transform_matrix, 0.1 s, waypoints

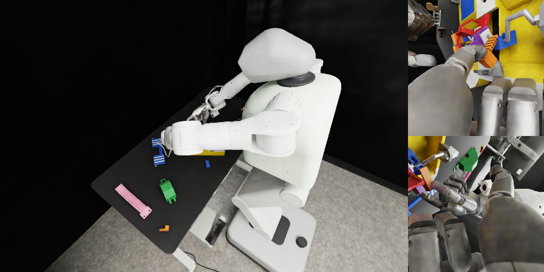R 433 19 145, -35 72 -60, -94 -27 22, 92, tips -62 -46 199, -62 -158 197, -24 -79 96, -4 -83 91, 16 -88 80. L 475 74 76, -32 -80 -51, 50 32 -81, 18, tips -42 81 195, -42 107 195, -25 76 100, -5 79 94, 14 83 85. Camera -22 656 935, 36 -57 -74, -84 -54 0
right matrix: 0.003 -0.937 -0.350 0.433 -0.639 -0.271 0.720 0.019 -0.769 0.222 -0.599 0.145; gripper: 0.092; thumb: -0.062 -0.046 0.199; index: -0.062 -0.158 0.197; middle: -0.024 -0.079 0.096; ring: -0.004 -0.083 0.091; little: 0.016 -0.088 0.080
left matrix: -0.803 0.500 -0.324 0.475 0.518 0.316 -0.795 0.074 -0.295 -0.807 -0.512 0.076; gripper: 0.018; thumb: -0.042 0.081 0.195; index: -0.042 0.107 0.195; middle: -0.025 0.076 0.100; ring: -0.005 0.079 0.094; little: 0.014 0.083 0.085

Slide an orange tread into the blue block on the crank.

right matrix: 0.003 -0.937 -0.351 0.432 -0.639 -0.272 0.720 0.019 -0.769 0.222 -0.599 0.145; gripper: 0.095; index: -0.062 -0.157 0.197
left matrix: -0.803 0.502 -0.322 0.475 0.517 0.317 -0.795 0.074 -0.297 -0.805 -0.514 0.075; gripper: 0.000
